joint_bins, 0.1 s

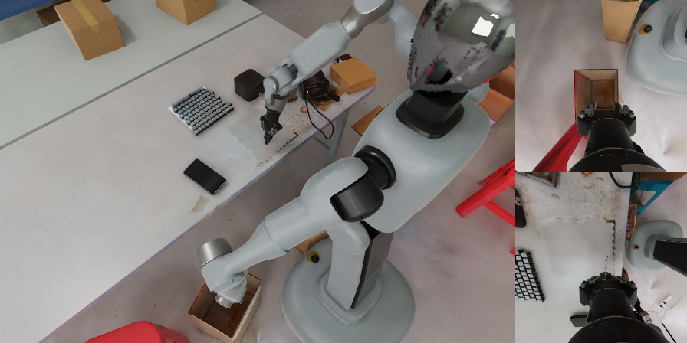R joints 36 78 -103 86 -108 35 28, 470 3 51, 0 17 -99, -100 -2 0, 3. L joints 37 -35 86 -64 -36 0 -2, 207 426 -333, 17 -11 -98, -94 -33 -12, 49. Camera -152 625 1105, 42 -39 -82, -68 -74 0

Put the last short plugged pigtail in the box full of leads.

129 126 129 132 129 129 125 3 128 128 128 128 128 128 128 124
